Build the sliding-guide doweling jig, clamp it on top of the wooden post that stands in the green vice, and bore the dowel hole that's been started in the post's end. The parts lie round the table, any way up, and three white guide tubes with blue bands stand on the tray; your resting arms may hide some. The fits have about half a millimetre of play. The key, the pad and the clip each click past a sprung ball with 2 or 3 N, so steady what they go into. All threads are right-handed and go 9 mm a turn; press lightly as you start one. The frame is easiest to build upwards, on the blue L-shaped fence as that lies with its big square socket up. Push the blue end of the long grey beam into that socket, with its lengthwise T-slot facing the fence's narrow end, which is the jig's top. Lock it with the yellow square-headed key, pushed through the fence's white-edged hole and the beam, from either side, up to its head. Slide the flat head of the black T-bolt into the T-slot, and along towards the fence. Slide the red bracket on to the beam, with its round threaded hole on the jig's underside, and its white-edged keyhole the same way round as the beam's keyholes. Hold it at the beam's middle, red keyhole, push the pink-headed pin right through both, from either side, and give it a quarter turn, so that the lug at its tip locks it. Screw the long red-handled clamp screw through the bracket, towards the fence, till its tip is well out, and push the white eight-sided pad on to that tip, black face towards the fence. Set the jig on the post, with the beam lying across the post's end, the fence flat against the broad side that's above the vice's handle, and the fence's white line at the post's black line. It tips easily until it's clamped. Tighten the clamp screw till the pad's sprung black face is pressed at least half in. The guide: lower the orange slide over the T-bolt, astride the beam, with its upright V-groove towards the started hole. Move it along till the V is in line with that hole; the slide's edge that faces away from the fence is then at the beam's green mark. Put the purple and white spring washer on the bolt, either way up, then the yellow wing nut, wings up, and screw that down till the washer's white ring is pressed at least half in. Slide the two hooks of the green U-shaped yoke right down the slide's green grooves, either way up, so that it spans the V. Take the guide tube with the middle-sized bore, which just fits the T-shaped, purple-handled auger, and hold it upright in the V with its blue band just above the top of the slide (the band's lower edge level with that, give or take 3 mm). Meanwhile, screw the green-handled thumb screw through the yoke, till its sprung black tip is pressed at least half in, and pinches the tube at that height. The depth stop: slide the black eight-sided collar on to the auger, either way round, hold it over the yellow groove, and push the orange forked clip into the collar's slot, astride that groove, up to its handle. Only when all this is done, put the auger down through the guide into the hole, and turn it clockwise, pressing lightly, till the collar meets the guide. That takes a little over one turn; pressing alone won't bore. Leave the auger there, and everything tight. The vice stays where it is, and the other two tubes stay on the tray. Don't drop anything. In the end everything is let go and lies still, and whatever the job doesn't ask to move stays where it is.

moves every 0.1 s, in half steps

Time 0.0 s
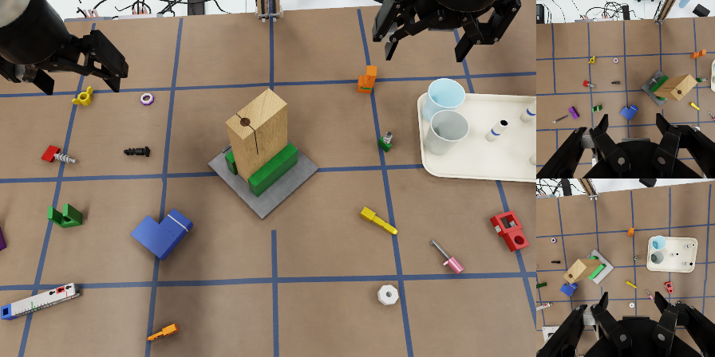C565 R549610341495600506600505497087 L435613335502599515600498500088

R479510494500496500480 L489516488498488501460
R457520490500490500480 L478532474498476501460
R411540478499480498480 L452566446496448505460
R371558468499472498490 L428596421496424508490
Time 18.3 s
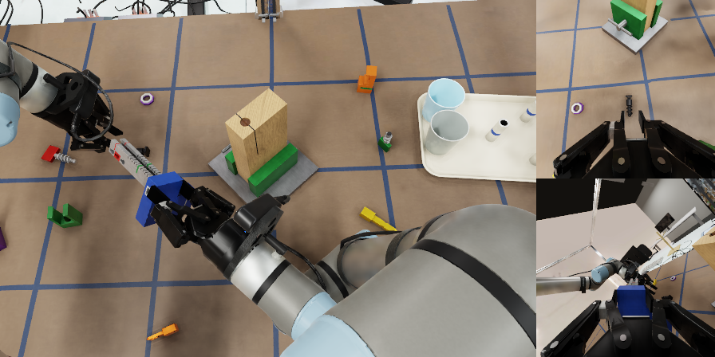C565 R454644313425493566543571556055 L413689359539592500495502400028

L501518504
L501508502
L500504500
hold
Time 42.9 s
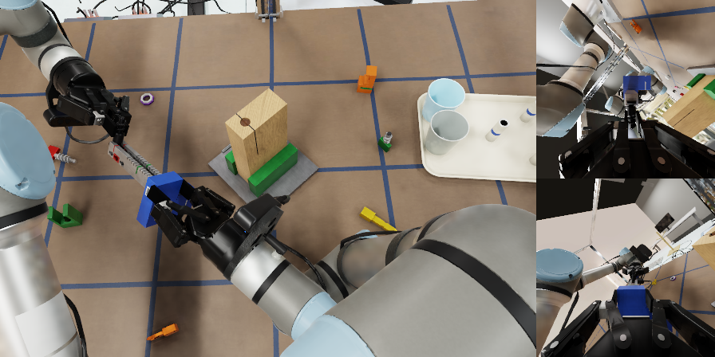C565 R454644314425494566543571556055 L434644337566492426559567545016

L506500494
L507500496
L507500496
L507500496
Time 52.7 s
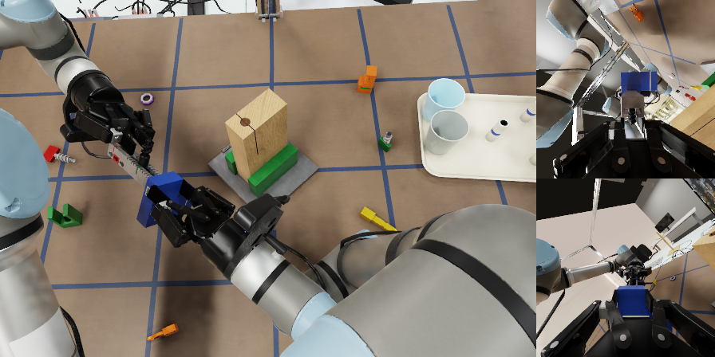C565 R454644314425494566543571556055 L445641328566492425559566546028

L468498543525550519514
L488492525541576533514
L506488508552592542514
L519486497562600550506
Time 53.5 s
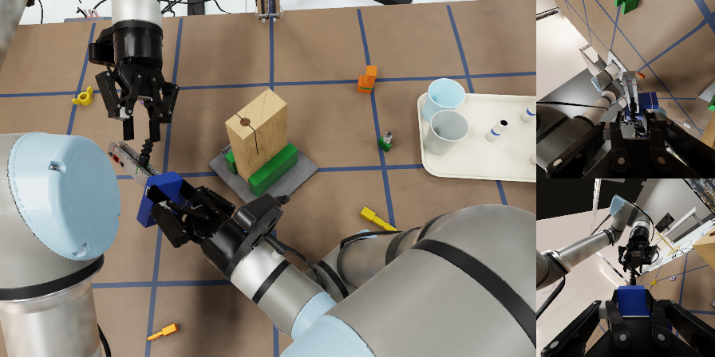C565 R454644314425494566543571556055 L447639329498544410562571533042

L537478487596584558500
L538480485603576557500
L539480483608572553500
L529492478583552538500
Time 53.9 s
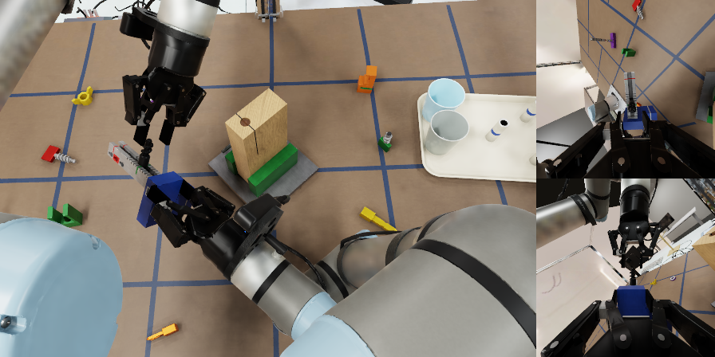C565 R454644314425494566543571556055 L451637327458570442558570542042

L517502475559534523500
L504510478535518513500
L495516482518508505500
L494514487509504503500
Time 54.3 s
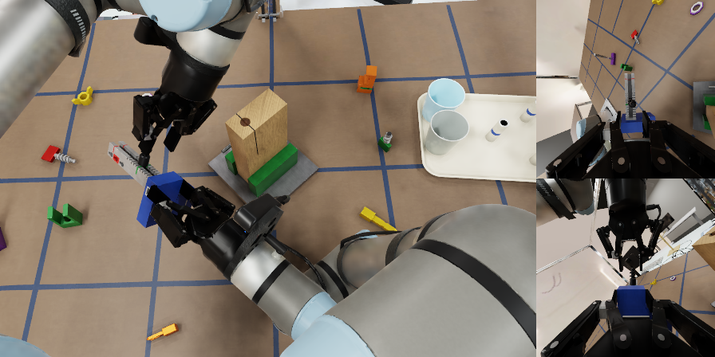C565 R454644314425494566543571556055 L452638324447575461558566549042

L494510492
L497506495
L499504498
hold
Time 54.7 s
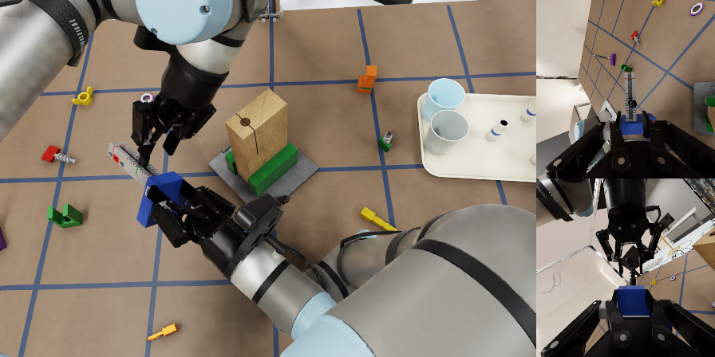C565 R454644314425494566543571556055 L452639324446575463557565549042

hold
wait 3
L491510494497498499500
L485520488496498501500
L474538479494498502500
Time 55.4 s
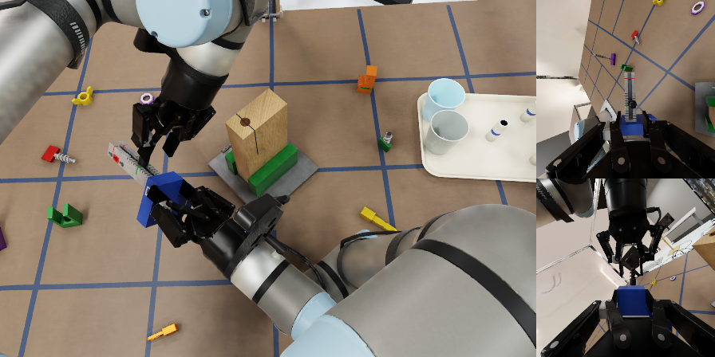C565 R454644314425494566543571556055 L451640323446575462557566549042

L464550471494498502500
L463552469
L465548473
L474536479
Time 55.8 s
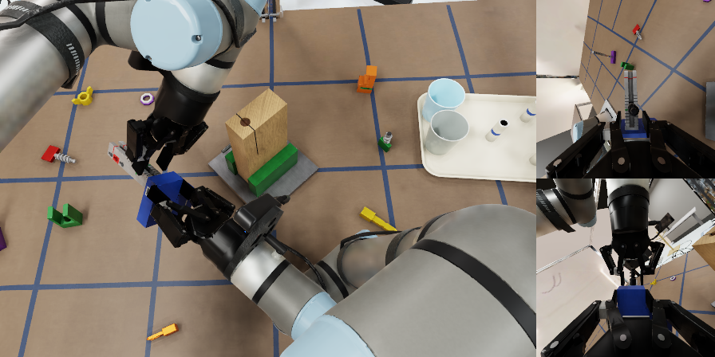C565 R454644314425494566543571556055 L447646320446574460556567548042

L480526484
L489516491498500501460
L492508496498500501460
L496504498500500500460
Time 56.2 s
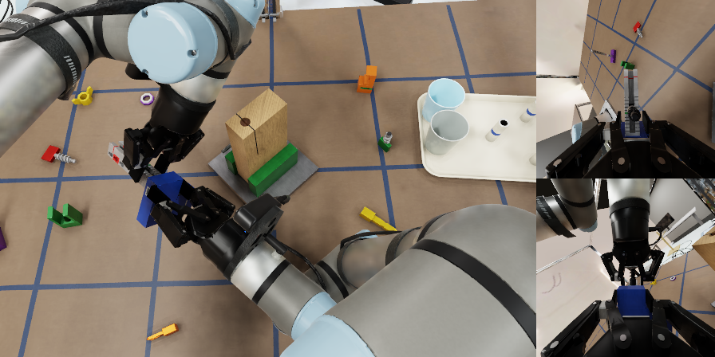C565 R454644314425494566543571556055 L446648318446574460556568548037

hold
L497502499500498500468
L497500499500498500473
L497500499500498500473
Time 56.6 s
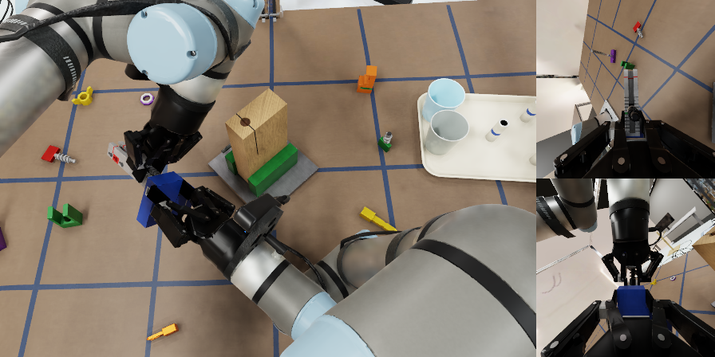C565 R454644314425493566543571556055 L446648318446574460556567548027

L497500499500500500473
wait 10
L500500500
L501500497
hold
L502500496
L502500496
L504500495
L500500500
hold
hold
hold
L500500500
L502500499
hold
L503500498
L503500498
L504500495
L504500495
L504500495
L504500495
L504500495
L500500500
hold
hold
hold
R500502500500500500514
R500502500500500500514
R500502500500500500514
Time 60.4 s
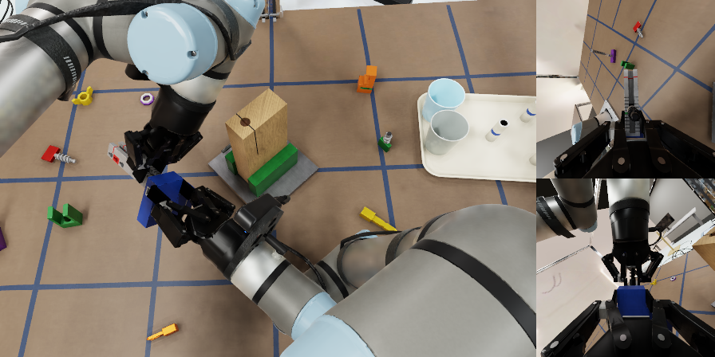C565 R455643314425493566543571556055 L446648318446574460556567548027

R500502500500500500514
R498502501500500500513
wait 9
R507500493
R514502486
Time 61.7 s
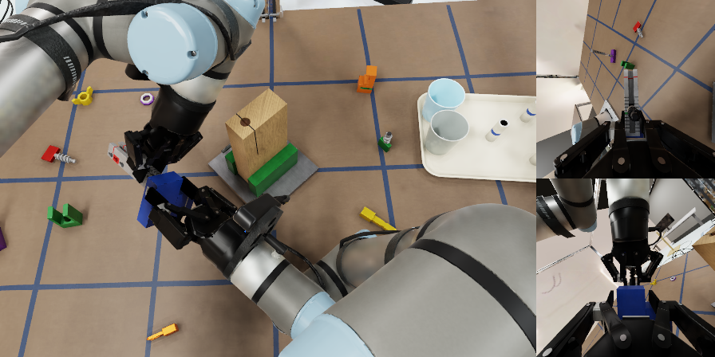C565 R454644314425493566543571556069 L446648318446574460556567548027

R535502470
R554502455
R559500451 L502500499498492504490
R557500452 L504502499496486505490
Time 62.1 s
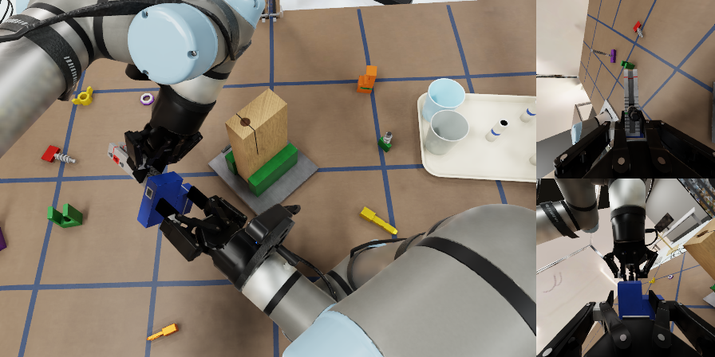C565 R459645309425494566543571556069 L446648318446573459555568548027

R557506470484506501464 L511502498489468512490
R558512486467510500464 L513504498485454517490
R578528506433522501464 L518504498477440520490
R597544520404534504490 L518504498474432522490
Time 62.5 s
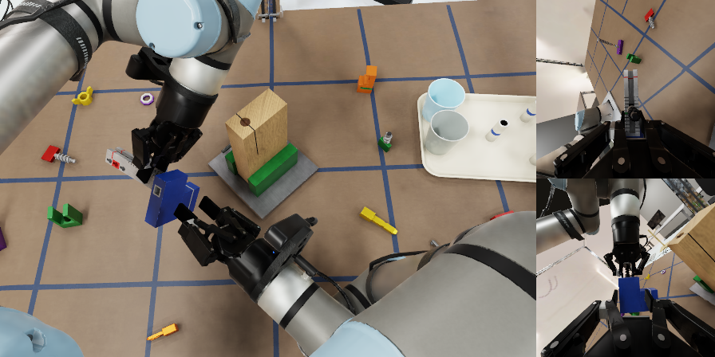C565 R466647307428503569545577544047 L447649318450568446543574552027

R618556530382548504478 L519504497470428520490
R632566532369560505494 L519504499469426518490
R641572531366572505500 L519504499469432515490
R645574531367582502500 L517502501471436514490
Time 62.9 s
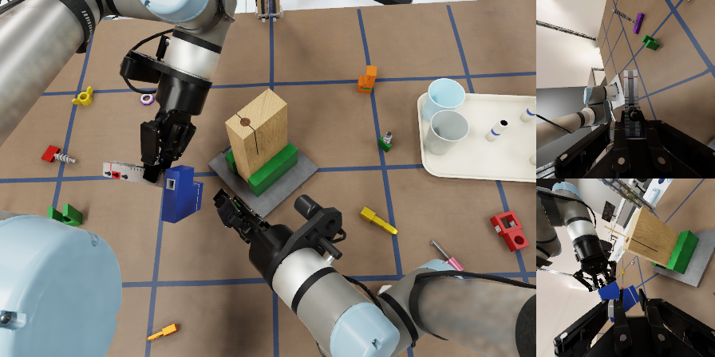C565 R480654311443540572548587489032 L449649317464556425521583552027

R649574529372592499500 L513502501476448511490
R653574528374600495500 L510502501481460508490
R657572530380610489500 L506500501488474503490
R663572529382618482500 L503500501492484503490
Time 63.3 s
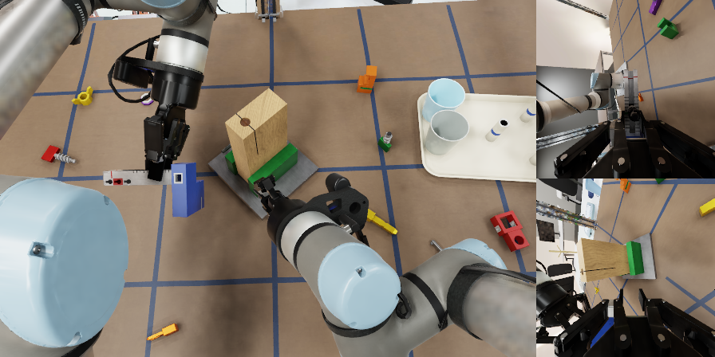C565 R496663316468574560535568435032 L451650317477548416509588548027

R667572528387624474500 L502500499496492501490
R672570528391630466500
R675568528398632455500
R675568528404632446500
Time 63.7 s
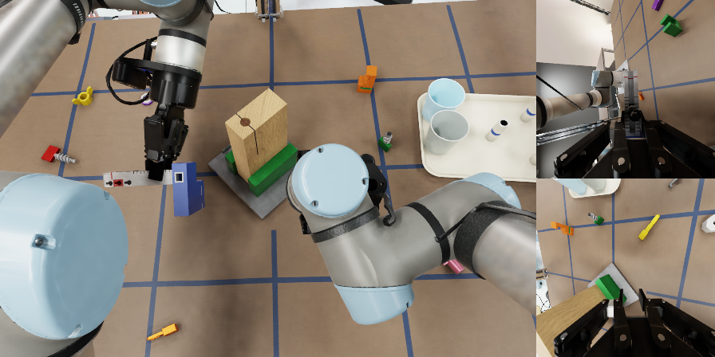C565 R514673319501596529499529404032 L451650317479547414508588547027

R669570527414626435500
R664570526421620428500
R635570519439594437500
R610570514454570449500
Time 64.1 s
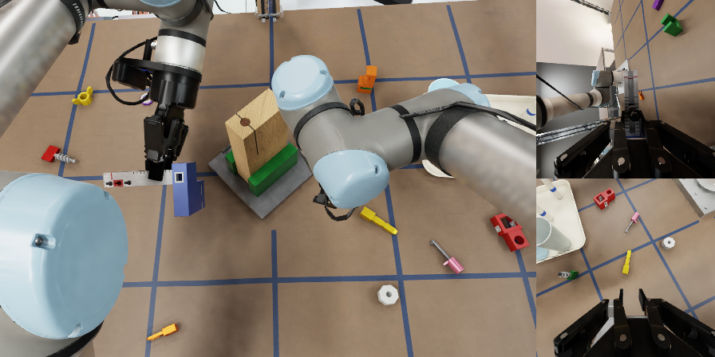C565 R533682323531594487456502410032 L451650317479547414507588546027

R574562506472542466500
R549556501484524479500
R529540500493512490500
R517526501497506495500
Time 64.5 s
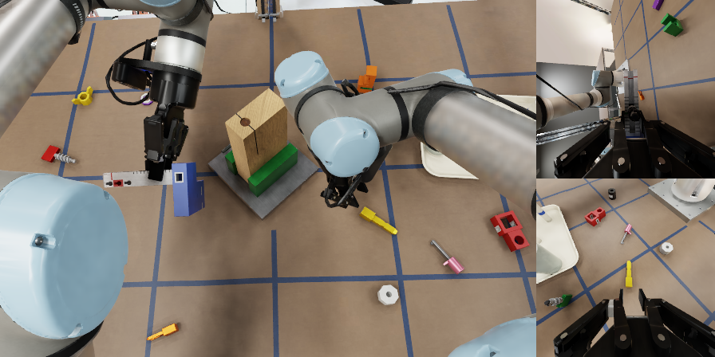C565 R540688323539588474444500417032 L451650317479547414507588546027

R510514501
R506508501
R503504501
hold
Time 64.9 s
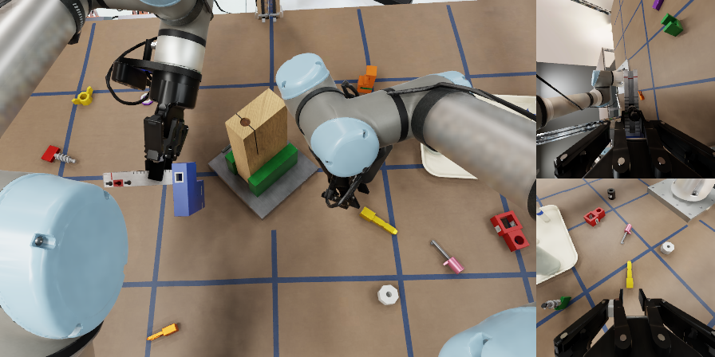C565 R541690323539588473443500418032 L451650317479547414507588546027

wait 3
R508512497
R514524493
R523544485
R531562477500502500500
R531562477
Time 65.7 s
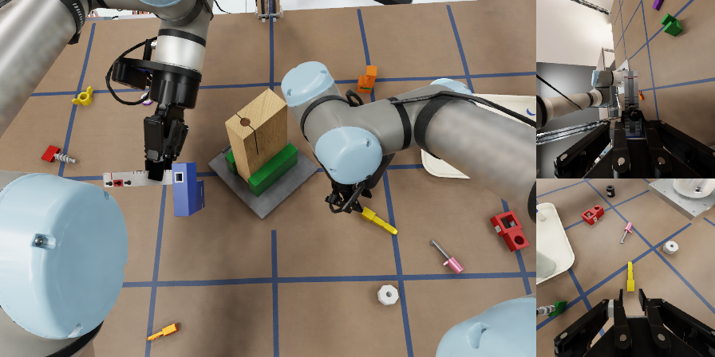C565 R543694322539588473443500418032 L451650317479547414507588546027

R529558478
R521544484
R517530489
R510518493500500500467
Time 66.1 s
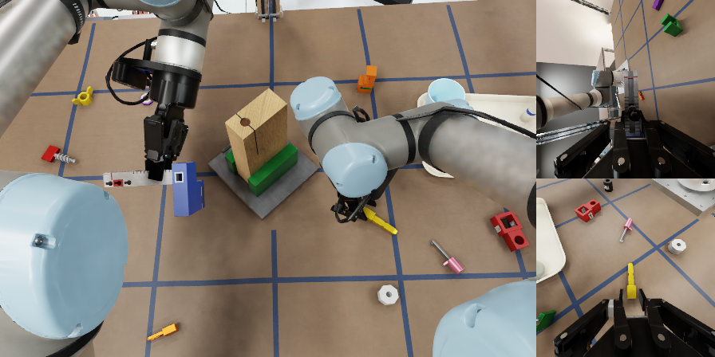C565 R546700320539588473442500418032 L451650317479547414507588546027

R507510496500500500467
R502506496500500500467
R501504497
R501502497500500500481
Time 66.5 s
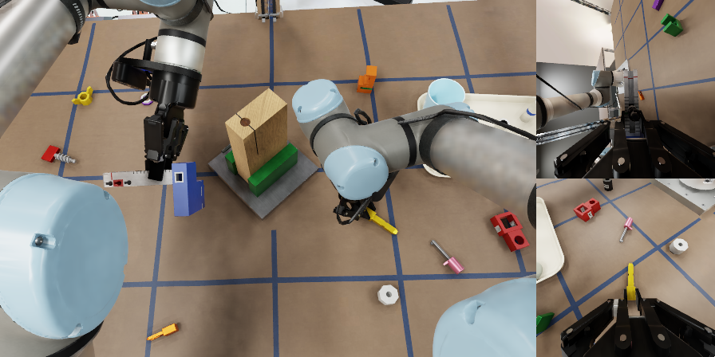C565 R546701319539588473442500418018 L451650317479547414507588546027

R499500498500500500482
R499500498500500500482
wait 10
R499488498
R499478498
R499442498
R500408500
R484388498508496512490
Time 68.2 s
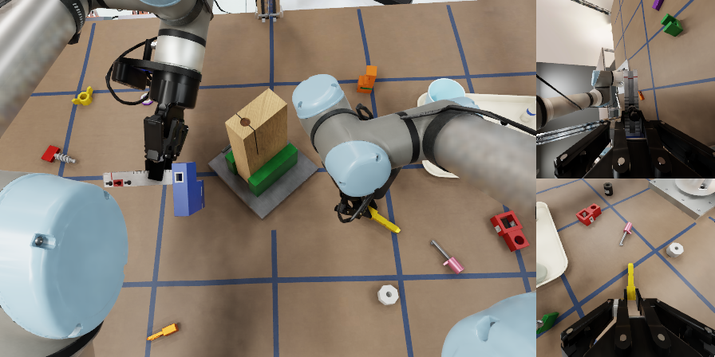C565 R546696319539588473442500418018 L451650317479547414507588546027

R469376497513494523490
R433370489523488538490
R400368483532484551490
R366366476539478563490
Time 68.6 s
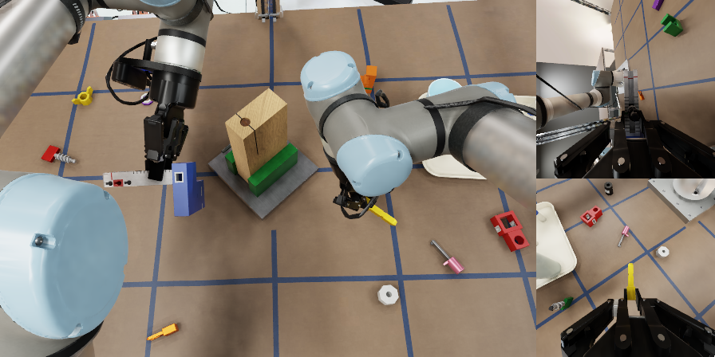C565 R540681318527594481445499416018 L451650317479547414507588546027

R341364471545472571490
R326362469547466574490
R319360466551460577490
R314358465553456576490
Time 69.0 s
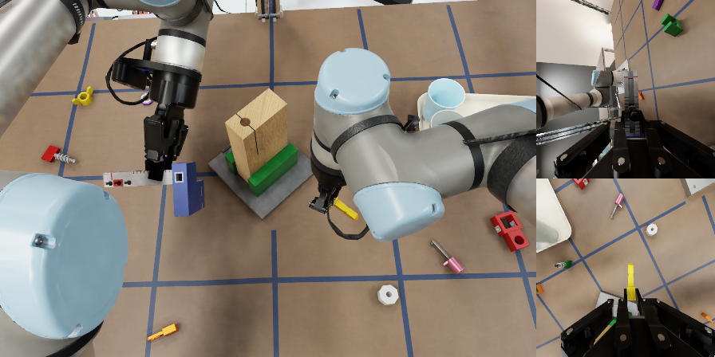C565 R520665315499600502456501410018 L451650317479547414507588546027

R313356464554452574490
R311356462556448573490
R313354461558444572490
R315354460559442571490
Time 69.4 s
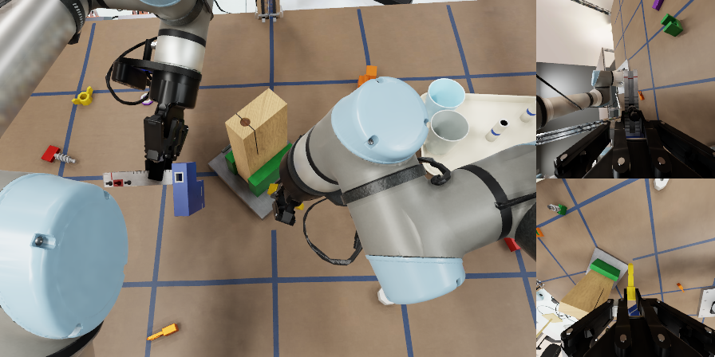C565 R498649311466592520474512404018 L451650317479547414507588546027

R314354458561438570490
R326362459559440564490
R336370460558442558490
R360388466552450549490
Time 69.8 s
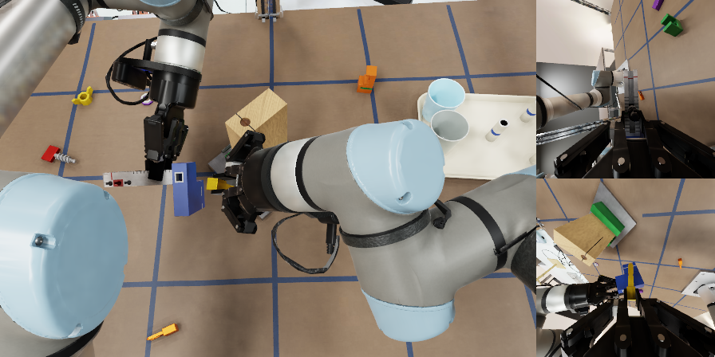C565 R476632308437572529492531405018 L451650317479547414507588546027

R379408470545456542490
R399432478535466532490
R413450485527474523490
R440480497517482515490
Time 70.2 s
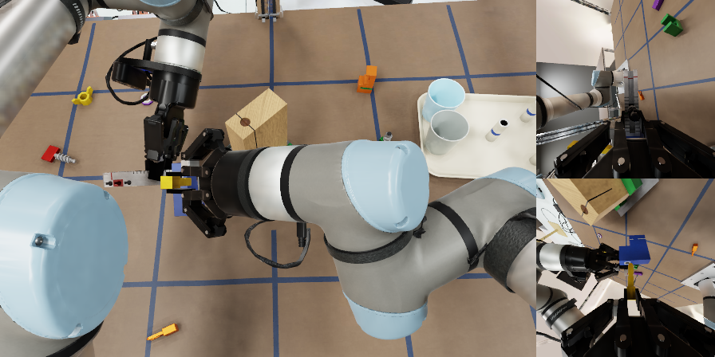C565 R464624305423557529500545411018 L451650317479547414507588546027

R459502508511488509490
R478514510506494506490
R489518512
R494512509
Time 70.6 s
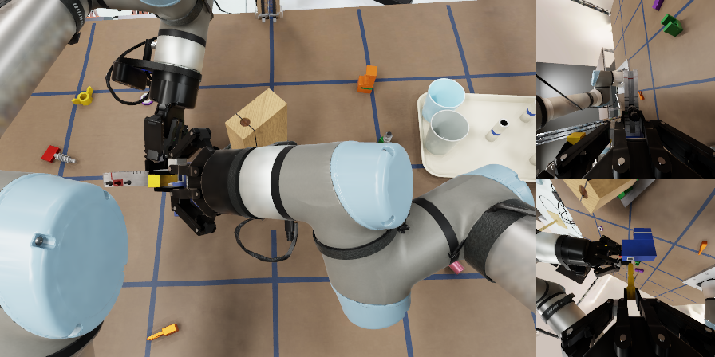C565 R460625306421554528502548412018 L451650317479547414507588546027

R496508505
R498504501
hold
hold
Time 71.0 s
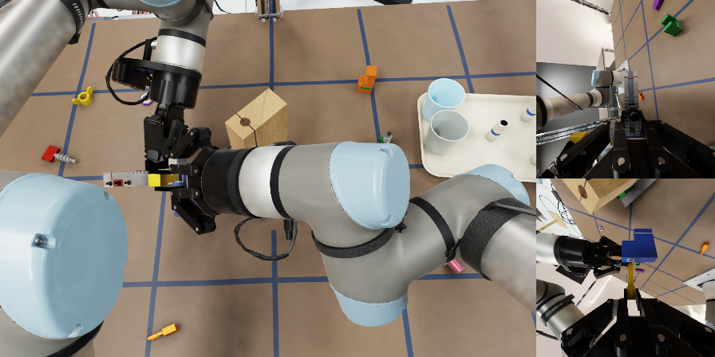C565 R460625307420554528502548412018 L451650317479547414507588546027

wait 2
R500500500
R502502499
R503504501503498501490
R503504501
R504504502
R504506502
R504506502
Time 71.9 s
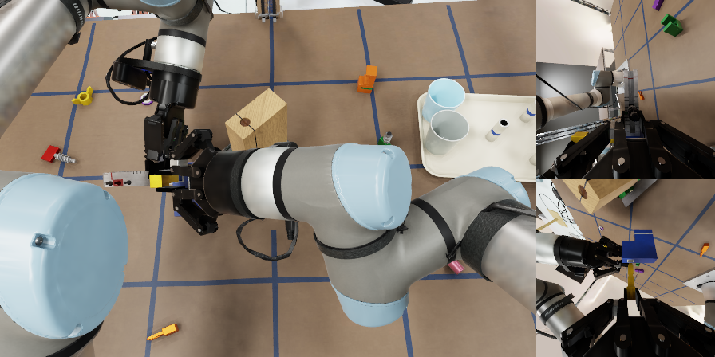C565 R460626307420553528502549413018 L451650317479547414507588546027

R504506502
R504506502
R502506503
R502506503
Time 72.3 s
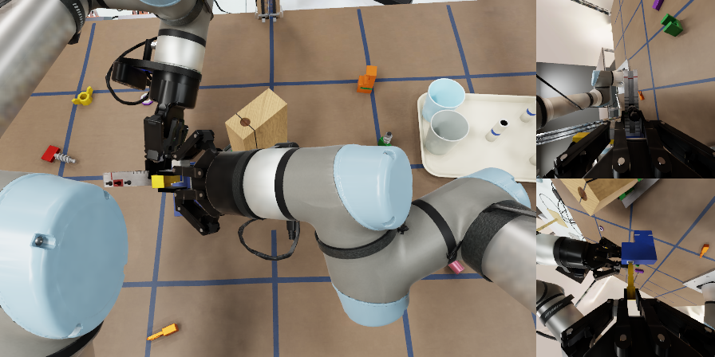C565 R461627307420553528502549413018 L451650317479547414507588546027

R501506504
R501506504
R501506504
R501506504
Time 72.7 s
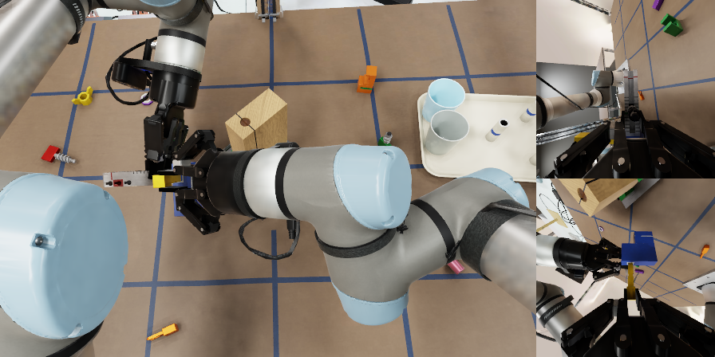C565 R461627307420553528502549413018 L451650317479547414507588546027

R501506504
R501506504
R501506504
R501506504
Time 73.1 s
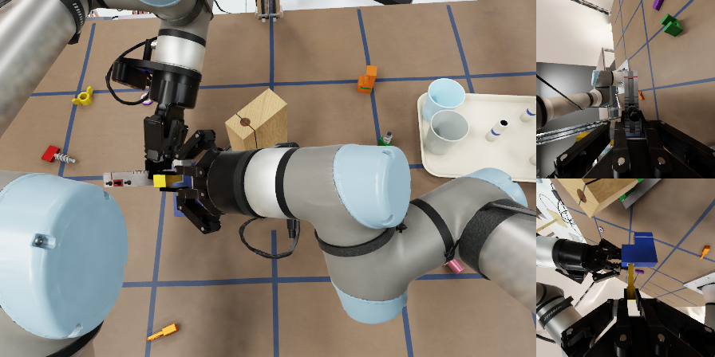C565 R461628308420553528502549413018 L451650317479547414507588546027

R502506503
R502506503
R502506503
R501506504
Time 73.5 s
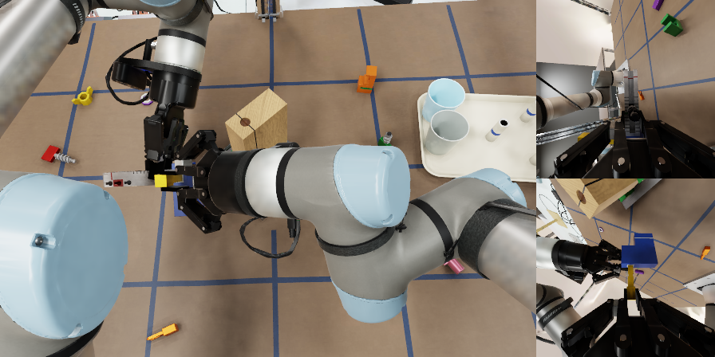C565 R461629308420553528502549413018 L451650317479547414507588546027

R501508504
R501508504
R501508504
R501508504
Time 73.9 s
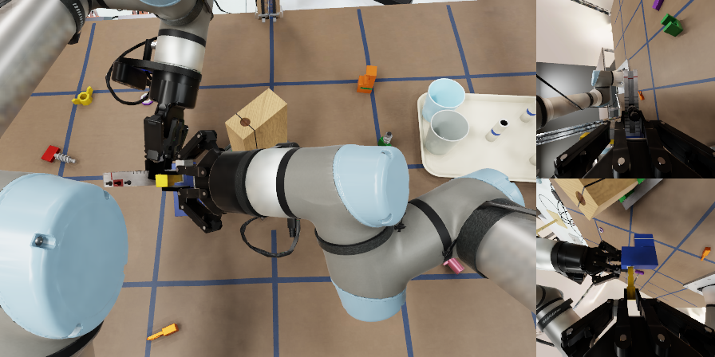C565 R461630309420553528502549413018 L451650317479547414507588546027

R501506504
R501506504
R501506504
R501506504
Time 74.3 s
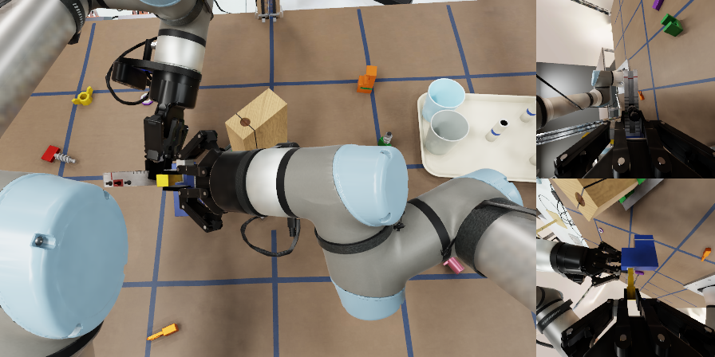C565 R461630309420553528502549413018 L451650317479547414507588546027

R501508504
R501508504
R501508504
R501508504
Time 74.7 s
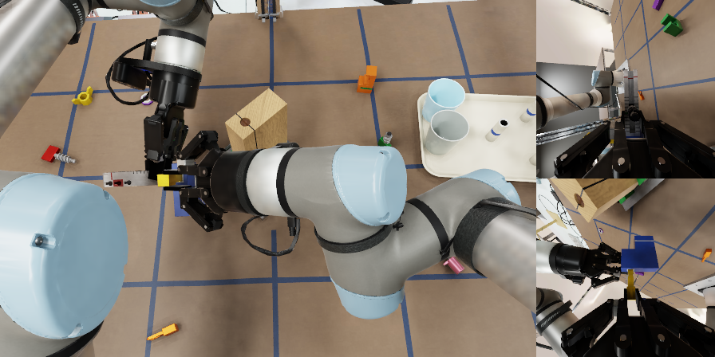C565 R461631309420553528502549413018 L451650317479547414507588546027

R501508504
R502508506
R502508506
R502508506
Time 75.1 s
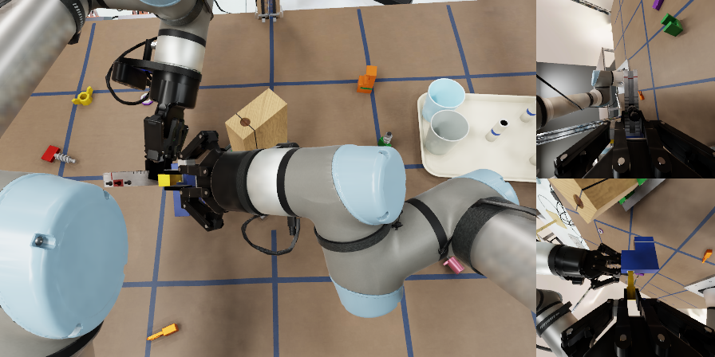C565 R461632310420553528503549413018 L451650317479547414507588546027

R502508506501498502490
R501508504
R501506504
R501506504
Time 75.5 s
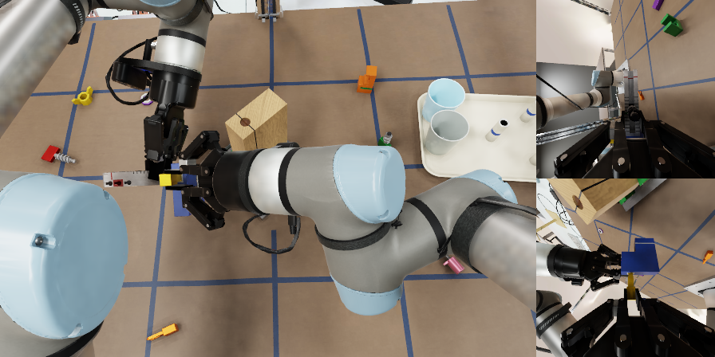C565 R461633310419553527503550413018 L451650317479547414507588546027

R501506504
R501506504
R501506504
R501508504
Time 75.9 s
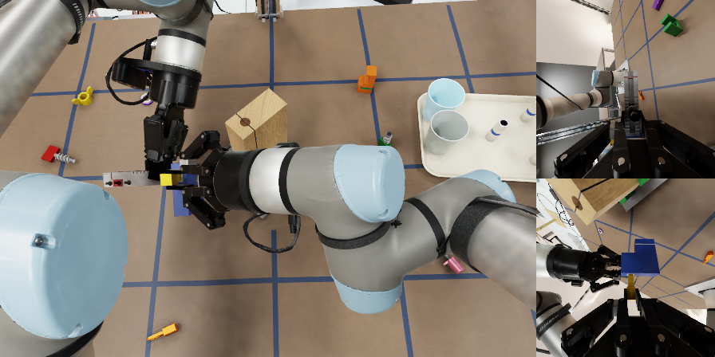C565 R461634311419552527503550413018 L451650317479547414507588546027

R502508506
R502508506
R502508506
R503508505
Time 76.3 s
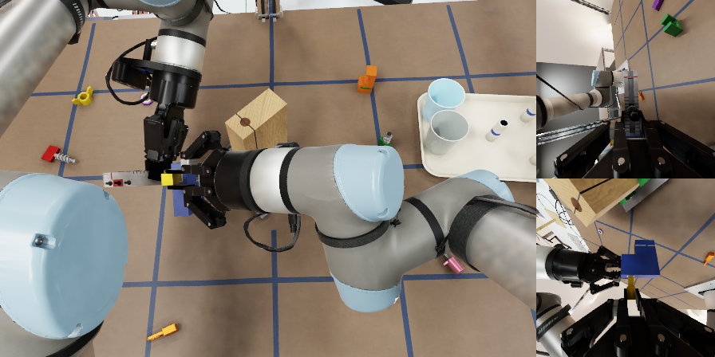C565 R461635311419552527503550413018 L451650317479547414507588546027

R502506503
R502506503
R501506504
R501508504
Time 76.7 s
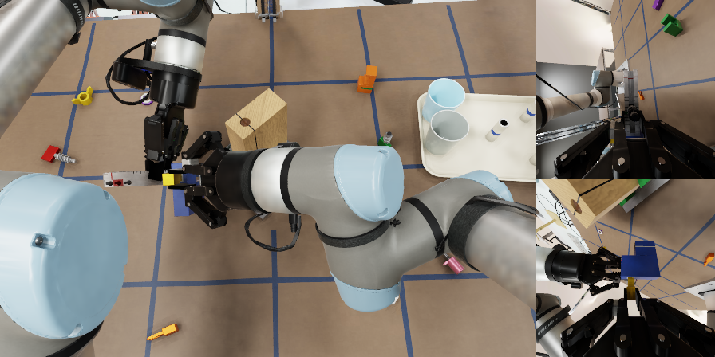C565 R461635312419552527503550413018 L451650317479547414507588546027

R501508504
R501508504
R502508506
R502508506
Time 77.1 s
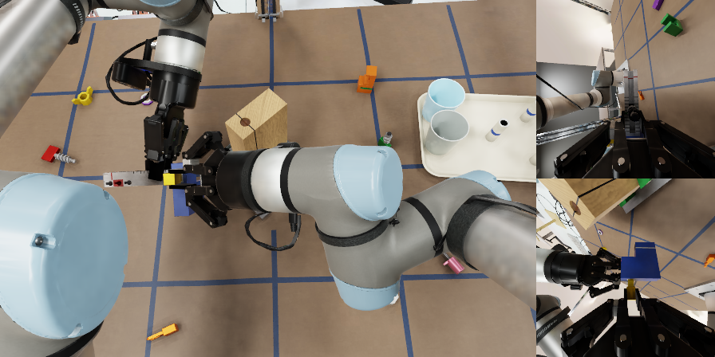C565 R461636312419552527503550413018 L451650317479547414507588546027

R501508504
R501508504
R501506504
R501508504
